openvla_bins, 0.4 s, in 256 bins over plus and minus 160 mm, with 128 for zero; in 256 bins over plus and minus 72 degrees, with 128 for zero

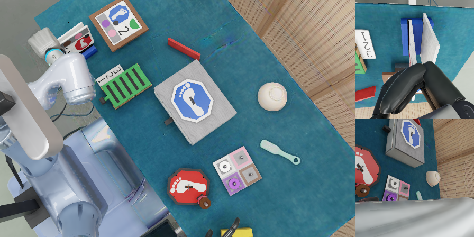R 132 313 893, 12 -72 68, 57 -52 -64, 106, tips -30 63 143, -38 154 146, -39 76 93, -50 75 74, -64 75 60. L -419 -256 1106, 24 -19 95, -65 -76 2, 6, tips 8 98 112, 33 102 143, 30 71 85, 43 79 70, 57 75 56. Camera 1217, 0 -17 -99

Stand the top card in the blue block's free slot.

128 128 128 128 128 128 255 128 128 128 128 128 128 128 128 128 128 128 128 128 128 128 127 129 135 128 130 128 0 128 128 128 128 128 128 128 128 128 128 128 128 128 128 128
